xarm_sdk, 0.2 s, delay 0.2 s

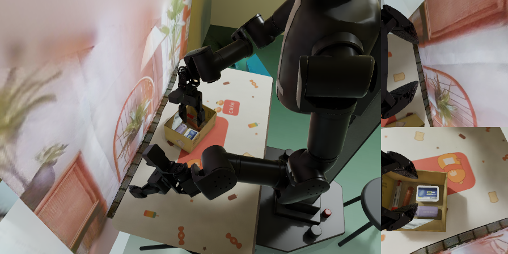R 382 -23 91, -11 24 -96, 95 -26 -17, 64. L 479 342 227, 78 -20 -59, -25 -97 0, 92. Camera 184 748 1093, 16 -59 -79, -97 -25 0
right.set_servo_cartesian([381.7, -23.2, 90.9, -170.0, -11.6, 72.4])
right.set_gripper_position(586)
left.set_servo_cartesian([479.2, 342.3, 227.2, -180.0, -54.1, -14.7])
left.set_gripper_position(850)

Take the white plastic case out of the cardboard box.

right.set_servo_cartesian([388.4, -14.6, 66.7, -167.8, -11.3, 71.4])
right.set_gripper_position(584)
